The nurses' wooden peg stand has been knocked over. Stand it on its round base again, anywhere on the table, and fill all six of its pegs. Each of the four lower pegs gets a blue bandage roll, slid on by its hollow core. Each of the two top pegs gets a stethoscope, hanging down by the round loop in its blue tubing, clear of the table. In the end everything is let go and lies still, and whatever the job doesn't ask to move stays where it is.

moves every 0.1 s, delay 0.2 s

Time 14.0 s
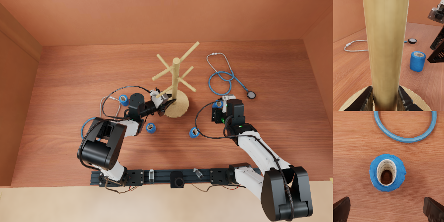C572 R565711322499578563600500503075 L509692330588517544545501411022

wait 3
R499501505502499500500 L499507501
R498502511503498500500 L499513502
R499511515 L499525503
R499518517500498500500 L498541502496499502490
R499522517 L497547501494499502490
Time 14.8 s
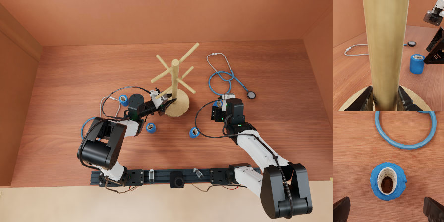C572 R564711325498575566600500503075 L509690330589514544544504410022

R499523515 L497544500494499502490
R500520509 L497535501494499502490
R500516504497499500500 L498531500494499502490
R500508501498499500487 L498522500496499502490
R500503501499499500487 L498518501496499502490
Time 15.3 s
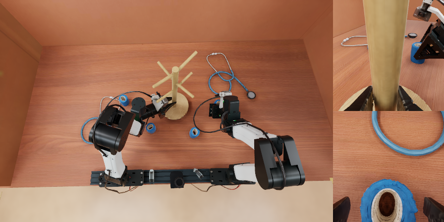C572 R564720331498576565600500504075 L509702330589515544544503410022

R500500502500500500494 L497515501497499502490
L497514501497499502490
L498514501497499502490
L498514501497499501490
R500500500500499500470 L498512501497499501539
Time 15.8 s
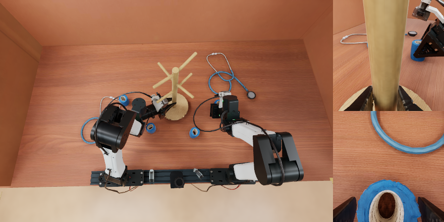C572 R564721331498577564600500504062 L509703330589516543544502410022

R500500500500499500470 L499507501499499501539
R500500500500499500485 L499503501499499501530
R499500500500500500487 L499503501
R500500500500500500488 L499503501
R500500500500500500488 L499503501
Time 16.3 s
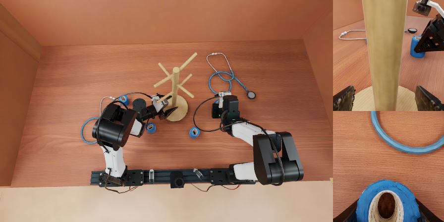C572 R564721331497577564600500504045 L509706329589517543544501410060

L499502501
R500491498 L491495498503501500500
R500483497 L484488494506503500500
R493472490504503505490 L473488486504503500500
R486464487510505511490 L469487478503504500500
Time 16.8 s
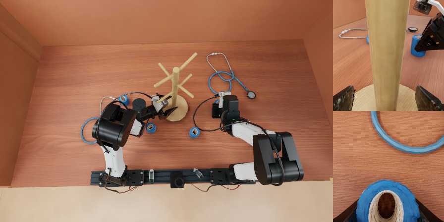C572 R564721330497578563600500504045 L507706330588518544544501410060

R485459485515508514490 L467490477501501501500
R485466477514509514490 L467492479500499501500
R490483479508508511490 L478493485500499501500
R491483480509508511490 L477494489500497502514
R490483477510508512490 L472496490498495503514
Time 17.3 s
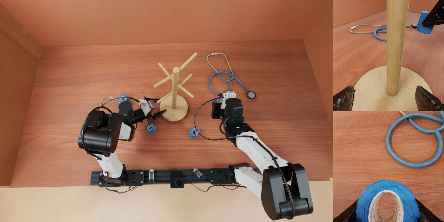C572 R559704328492564576599512501045 L494704325586520547548500412060

R492487480508506510490 L477495492500496502507
R493483481510507511490 L476493494502495502500
R491483479511507512490 L472497493499493503500
R494489482508506510490 L477497493499495502500
R496486483509507511490 L476495495501495503500
